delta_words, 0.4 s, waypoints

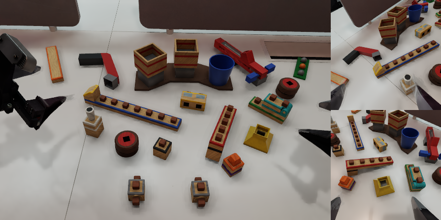R 285 383 335, -63 50 59, 68 -1 73, 88. L -222 374 405, 57 42 71, 69 22 -69, 88. Camera 533, 2 74 68, 100 -2 0

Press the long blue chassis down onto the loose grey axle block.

R left 13 down 7 near 1 tipnear 6 ccw 12 tipright 6 L right 18 down 12 away 23 tipnear 6 cw 16 tipleft 11
